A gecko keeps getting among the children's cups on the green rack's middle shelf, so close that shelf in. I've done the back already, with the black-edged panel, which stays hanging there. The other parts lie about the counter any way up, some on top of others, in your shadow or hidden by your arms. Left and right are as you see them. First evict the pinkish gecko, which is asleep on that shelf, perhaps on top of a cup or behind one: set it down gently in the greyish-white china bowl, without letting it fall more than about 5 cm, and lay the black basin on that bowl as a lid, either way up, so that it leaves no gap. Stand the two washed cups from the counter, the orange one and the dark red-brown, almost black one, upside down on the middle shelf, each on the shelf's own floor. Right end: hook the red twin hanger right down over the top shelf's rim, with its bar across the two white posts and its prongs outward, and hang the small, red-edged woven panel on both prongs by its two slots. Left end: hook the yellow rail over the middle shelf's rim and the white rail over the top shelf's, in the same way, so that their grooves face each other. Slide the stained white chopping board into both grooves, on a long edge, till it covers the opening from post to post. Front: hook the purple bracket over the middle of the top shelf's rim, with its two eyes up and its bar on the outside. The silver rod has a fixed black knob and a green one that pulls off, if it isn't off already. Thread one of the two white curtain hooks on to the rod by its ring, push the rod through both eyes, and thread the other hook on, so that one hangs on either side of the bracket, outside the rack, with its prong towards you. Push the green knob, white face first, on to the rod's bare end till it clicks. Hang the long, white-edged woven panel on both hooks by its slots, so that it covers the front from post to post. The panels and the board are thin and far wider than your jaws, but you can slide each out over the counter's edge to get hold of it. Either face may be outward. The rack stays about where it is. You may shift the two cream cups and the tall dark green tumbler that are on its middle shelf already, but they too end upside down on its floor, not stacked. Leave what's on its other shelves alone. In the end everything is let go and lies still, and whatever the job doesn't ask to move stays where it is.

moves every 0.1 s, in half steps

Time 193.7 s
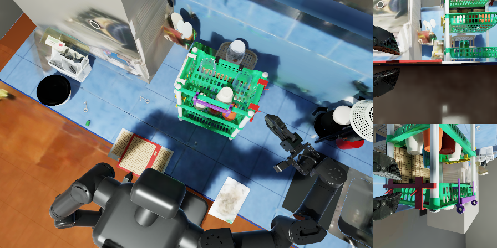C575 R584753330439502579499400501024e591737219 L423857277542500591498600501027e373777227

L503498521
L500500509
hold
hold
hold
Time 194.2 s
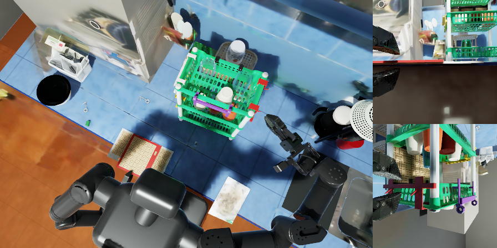C575 R584753330439502579499400501024e591737219 L423857279541500591498600500027e373776226

L501498502500500500473
L501498502500500500473
L500500500500500500482
hold
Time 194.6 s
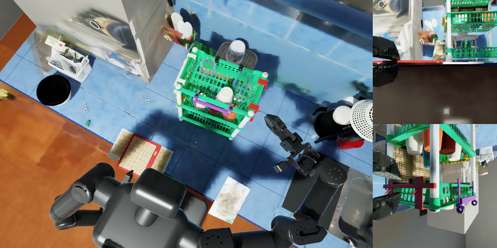C575 R584753330439502579499400501025e591737219 L423857279541500591498600501004e372776226

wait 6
L500490500
L500478500
L502456504
L505442509
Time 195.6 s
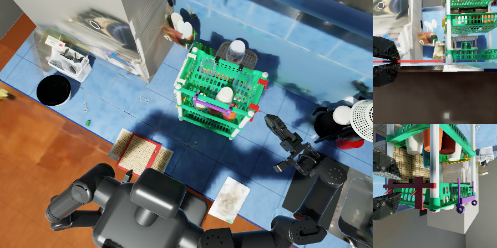C575 R584753330439502579499400501025e591737219 L423852280541501591498600500004e369772225

L505440509e472458479
L505446509e478460476
L496470505
L497486504
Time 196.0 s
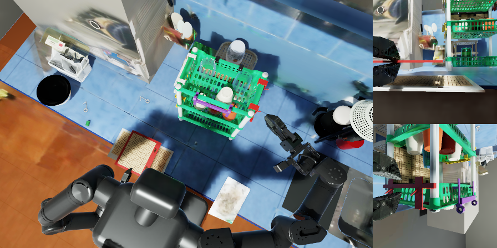C575 R584753330439502579499400501025e591737219 L424844281541501591498600500004e365766222

L499496503
L501496502
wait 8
R485516485498492501500 L519490505498514496497
R470530471496484500500 L541480512497528495497
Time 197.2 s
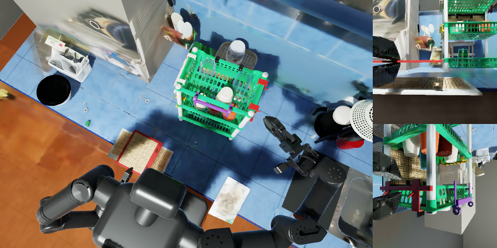C575 R582755328436503576499400502025e590737220 L427842282547501588499600500004e362765226

R452548458493478499500 L565468519494544489497
R440556446493472499500 L583460522492554486497
R434566438492468498500 L589452529495558487497
R433564441492470498500 L590452526497558486497
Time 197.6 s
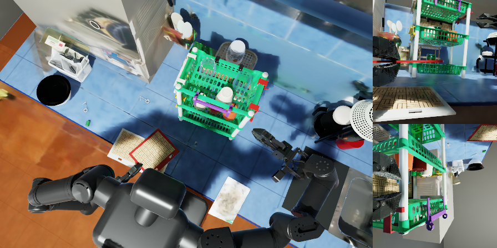C575 R570767316422508562496400507025e590739221 L443834286576499564507600493004e353760245

R433564441490470499500 L588452527496558484497
R433570437487470498500e501498497 L587454529495558487497
R431570438486470499500e501496497 L588452531495558487497
R434572431482470496500 L587450534497558486497
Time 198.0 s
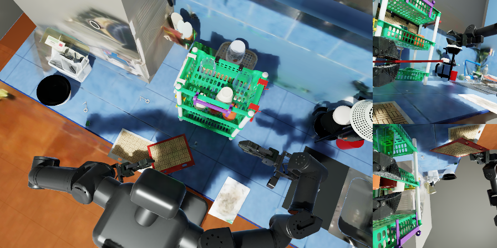C575 R557781303411513543492401515025e589740221 L460826290596493527512598483004e352759267

R436568435483474498500 L585452538499558487497
R434568434482476501500 L584452540499556487497
R433572432479478500500 L587452541498556485497
R433572432478480501500e496510502 L589450542498556485497
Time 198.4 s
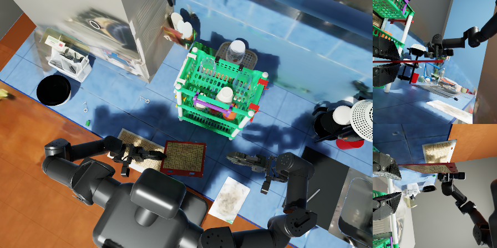C575 R546792292406519528488404524025e589743220 L475818294598485490512596474004e361766281

R448556447483486502500e498502505 L572460543500542488497
R464542460487490501500 L554468536502528492497
R484518484494496501500 L528486517500514496497
R493506495 L512492509
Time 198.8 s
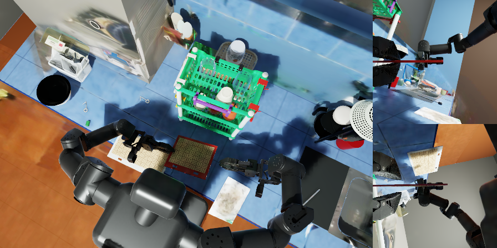C575 R538800284404519520488406531025e589743220 L486812300593479468512595471004e375774292

R496502497
R498504496
R498504496
R498504496
hold
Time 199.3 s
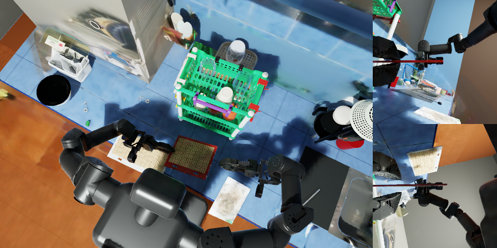C575 R538801284404519519488406532025e588744220 L486812299592479468512595471004e376774292

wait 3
R476506506
R455512514
R449512512
R453510510
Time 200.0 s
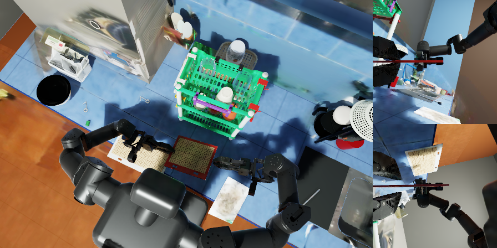C575 R530803286404519520488406532025e588745221 L486812299592479468512595471004e376774292

R463508507e500494504
R470506503e501490506
R487502501
hold
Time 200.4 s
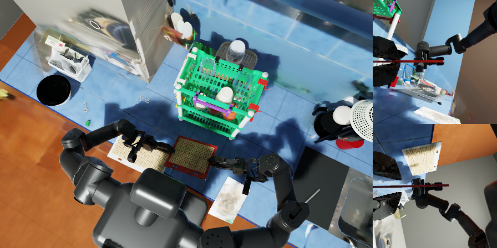C575 R525804287404519519488406532025e588745221 L486812299592479468512595471004e376774292

R502498504
R502498504
R502498504
R501498502502500499475
R501500502502500499475
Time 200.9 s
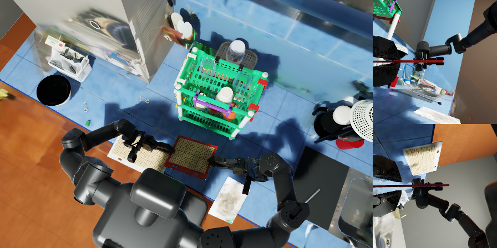C575 R525804287404519519488406532010e588745221 L486812299592479468512595471004e376774292

R502500499500500500483
hold
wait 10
L500500500500500500516
L500500500500500500516
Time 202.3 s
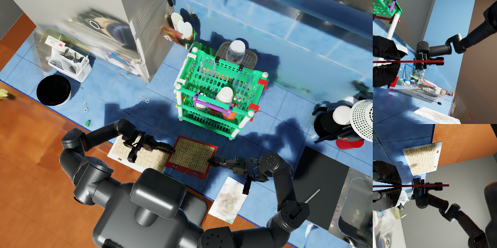C575 R525804287404519519488406532004e588745221 L486812299592479468512595471009e376774292

L500500500500500500513
R496498502 L500500500500500500505
R496498502
R496498502
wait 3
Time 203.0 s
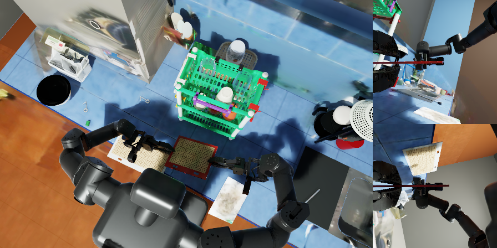C575 R525804287404519519488406532004e588745221 L486812299592479468512595471018e375774292

hold
L481504506
L461510512
L451516518
L451514518
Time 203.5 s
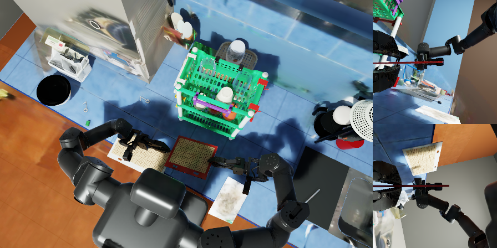C575 R525804287404519519488406532004e588745221 L478813302592478468512595471018e374772293

L456512515
L461512512
L479508507
L493504504
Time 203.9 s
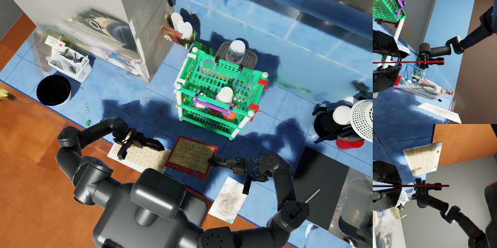C575 R525804287404519519488406532004e588745221 L472815304592479468512595471018e373770293

hold
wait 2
R500504500495504512496 L501502497501500502510
R502508499490508524496 L501500497500500500510
R505518484487518535496 L513500495486494499507
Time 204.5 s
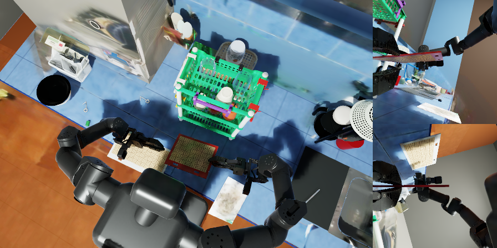C575 R526803288403507524501406534004e586748221 L472815304593478469512594469025e373771293

R508516473487530542496 L529504491472490499500
R517516456491536542496 L539508483458482498500
R522508449494540540496 L544508485449476499500
R522500444499540539496 L540514482444476501500
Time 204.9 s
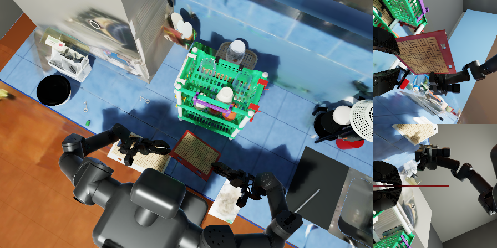C575 R530803282415480548538413531004e585755210 L481815304595471491520581444026e374777287

R524498444501540538496 L535510485443476504500
R525494445501542538496 L531508485443480504500
R526490447503542539496 L529506482440484503500
R527486449503540539496 L526504485439488502500
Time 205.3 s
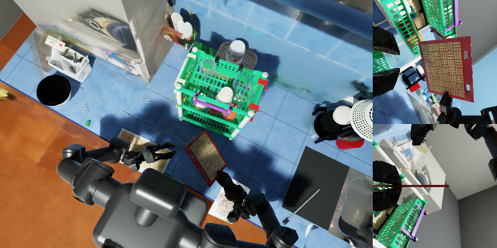C575 R536799274443456569568427510004e583759195 L487816303595475518529551419026e372779278

R528484455503538539496 L523502483439492502500
R533480461504538541496 L520502487440496499500
R538478465505540543496 L519498485439500497500
R544474471505542545496e429546409 L518500488441504496500
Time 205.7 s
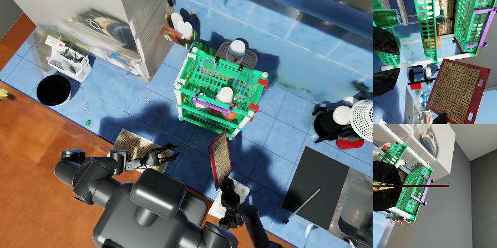C575 R545792269479440577585450485004e575766182 L492816303594485531533511406026e369778275

R547472478503542546496 L518498488442508493500
R553462500500538546496 L518498490441510489500
R559454520497534545496 L517496493441510489500e495494498
R558450543494526538496e481498465 L514496492442510486500e493494499
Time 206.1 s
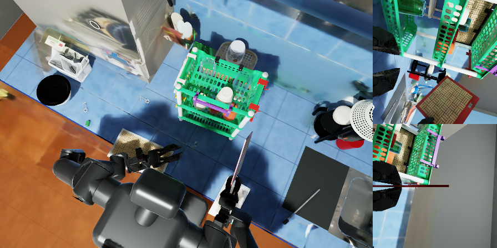C575 R556785270517439578589477462004e569768173 L495817302595492530527473408026e368776276

R556450560490518531496e484494468 L511494491443512484500
R557454569485514527496 L511498491445514483500
R548456579481508520496 L511494496445512483500
R541454587479502512496 L511496494445510483500
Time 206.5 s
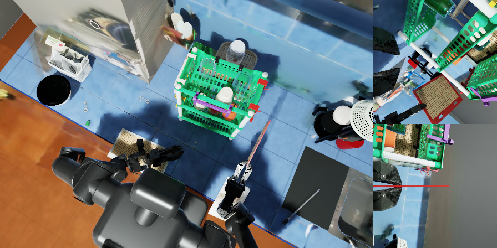C575 R570776288538457582588489453004e571764170 L497817302596492526513430430026e368775278

R537456592480498509496e533468514 L510494492445510480500
R534456595478494505496e531470515 L508496493444510478500
R534458595477494504496 L507496496444508478500
R532456599477494499496 L505496497445504480500e499504489
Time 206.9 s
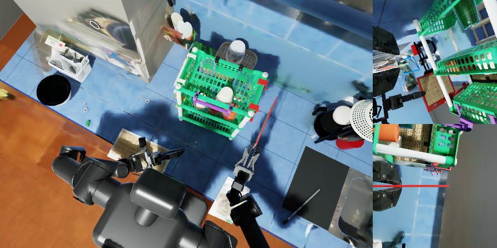C575 R578771305538473588589486457004e577758173 L498818301596489525499408460026e368775279

R529454603476492497496 L505494497445502480500e498506485
R523456579482492496496 L504496495443498479500
R515460556488494495496 L503498494444496481500
R507480528495496498496e500504509 L502500492443494484500
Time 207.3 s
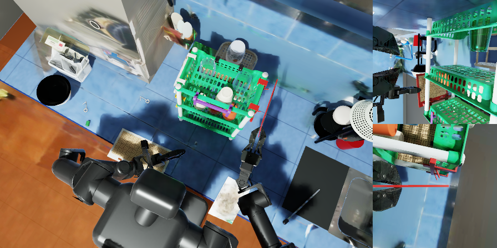C575 R583767321534488593591479464004e582754180 L499818301594487531486401501026e368776277

R500482509e496510500 L501500493441490485500
L501498493457492487500
R496504500 L501496493470494491500
R496502500 L500496500485496497500
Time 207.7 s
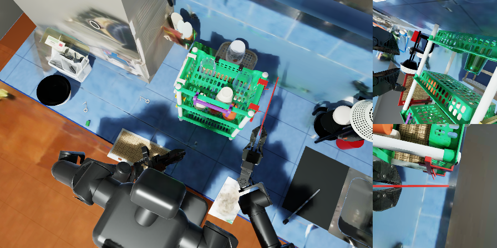C575 R583764323534488593591479464004e581755180 L499819300591492540478408532026e367776274

L501494497
hold
hold
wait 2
R492504502
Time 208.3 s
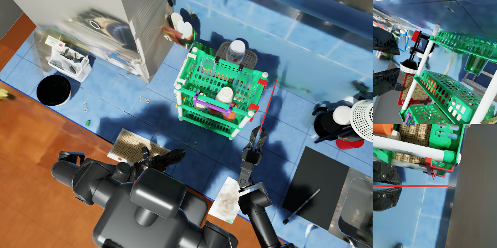C575 R583765323533488593591479465004e581755180 L499818299591492540478408533026e367776274

R484508504501500497496
R482512505
R485510506
R489508506
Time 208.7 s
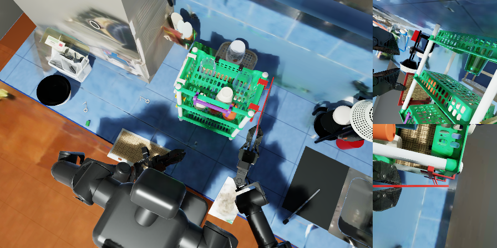C575 R579766323533487594591478465004e580758180 L499818299591492540477408533026e367776273

R489508506
R489508506
R489508506
R491508505
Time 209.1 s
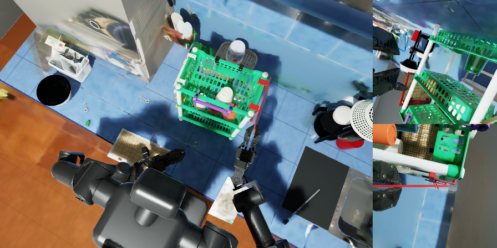C575 R577768324533487594591478465004e579760181 L499818299591492540477408533026e367776273

R493508504
R496506502
hold
hold
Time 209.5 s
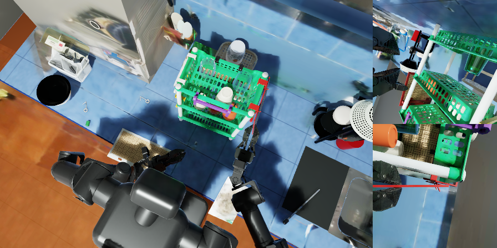C575 R576769325533487594591478465004e578762182 L499818299591492540477408533026e367776273

hold
R503502501500498500514
R503502501500498500510
R502502499498500501508
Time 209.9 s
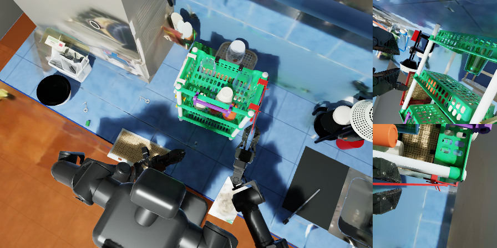C575 R576769325532487594591478465011e578762182 L499818299591492540477408533026e367776273

hold
hold
hold
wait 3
R494502485
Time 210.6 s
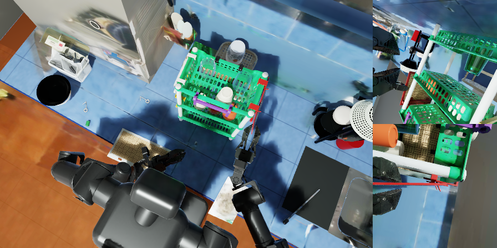C575 R576769324533487594591479465013e578761181 L499818299591492540477408533026e367776273

R489504472
R482510455
R481512444
R480514447
